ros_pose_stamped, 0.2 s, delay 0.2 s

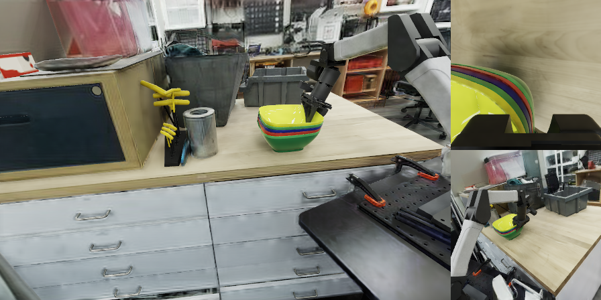R 455 31 71, 13 40 -91, -28 -86 -42, 12. Camera -105 582 387, 82 -32 -47, -40 -91 -8
pose: {position: {x: 0.4546, y: 0.0312, z: 0.0706}, orientation: {x: -0.964, y: 0.155, z: -0.035, w: 0.213}}
gripper: {position: 0.0124}

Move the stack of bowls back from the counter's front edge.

pose: {position: {x: 0.4573, y: 0.0312, z: 0.1084}, orientation: {x: -0.963, y: 0.163, z: -0.036, w: 0.213}}
gripper: {position: 0.0000}
